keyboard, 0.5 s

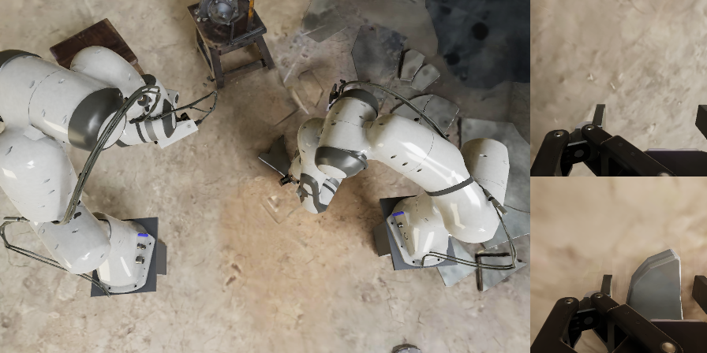R 107 1320 449, -11 98 18, -85 0 -52, 80. L -337 1086 526, 0 100 0, -86 0 -52, 89. Camera 1324, -1 95 32, 100 1 0

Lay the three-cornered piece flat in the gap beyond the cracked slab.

R> a3 r13 w5 L> x1
